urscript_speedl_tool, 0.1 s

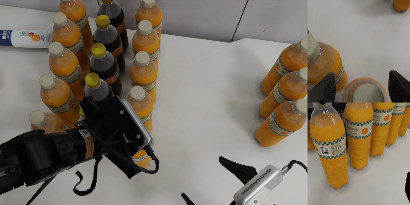R 99 645 89, -63 36 69, 74 0 67, 95. L -35 612 184, 57 71 40, 57 0 -82, 51. Camera 865, 0 93 36, 100 0 0

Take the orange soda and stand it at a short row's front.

speedl(in_tool([0.000, 0.000, 0.000, 0.00, 0.00, 0.00]), a=5) # right
rq_move(10) # right
speedl(in_tool([0.023, 0.000, -0.032, -0.03, 0.01, -0.03]), a=5) # left
rq_move(123) # left
